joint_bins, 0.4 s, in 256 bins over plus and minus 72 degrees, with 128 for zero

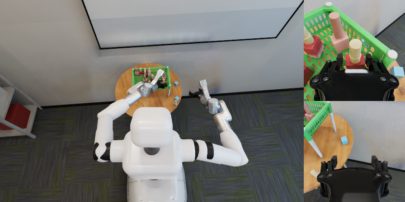R joints 1 52 -5 -107 51 38 2, 510 -325 186, 79 23 -56, 28 -96 0, 71. L joints -59 12 73 -63 -61 29 9, 615 -88 152, 63 -51 -59, -63 -78 0, 43. Camera -194 -13 1340, 48 1 -88, -1 -100 -2

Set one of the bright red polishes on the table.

128 128 128 128 128 128 128 255 128 128 128 128 128 128 128 0
